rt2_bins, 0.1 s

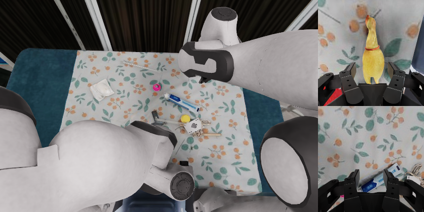R 516 -148 153, 0 0 -100, -80 -61 1, 45. L 124 -6 28, 15 18 -97, -98 -6 -17, 60. Camera 88 7 851, 36 1 -93, 7 -100 2

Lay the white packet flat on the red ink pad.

0 128 128 128 128 128 128 121 128 128 128 128 128 128 76
